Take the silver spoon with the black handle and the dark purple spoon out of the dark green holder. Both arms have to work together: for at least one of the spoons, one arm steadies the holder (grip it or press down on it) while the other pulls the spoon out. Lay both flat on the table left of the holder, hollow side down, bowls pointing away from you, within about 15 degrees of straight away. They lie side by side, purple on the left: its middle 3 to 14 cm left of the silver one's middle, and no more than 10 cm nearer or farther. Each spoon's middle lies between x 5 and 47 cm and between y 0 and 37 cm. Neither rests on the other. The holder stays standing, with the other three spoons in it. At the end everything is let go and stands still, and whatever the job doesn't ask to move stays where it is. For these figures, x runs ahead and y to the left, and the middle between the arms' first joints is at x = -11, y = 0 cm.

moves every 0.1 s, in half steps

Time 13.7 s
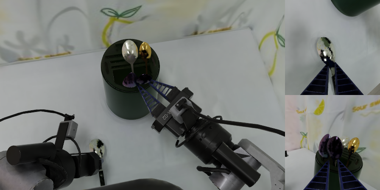C570 R498667319425493566566488574020e590644223 L472712279542586530590456499014e415658203

L502514498
L502516496
L502514496
L502512496498502500490e493498505
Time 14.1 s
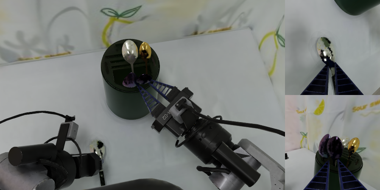C570 R498667319425493566566488574020e590644223 L472715279542586529590456499014e415658203

L502512496e493498507
L502512498
L502508496
L502504496
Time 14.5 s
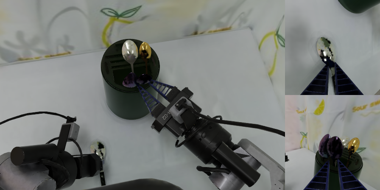C570 R498667319425493566566488574020e590644223 L472716279542586529590456499014e414658203

hold
hold
hold
R500500500500500500480 L502500498498500500514
R500500500500500500480 L500500498498500500507
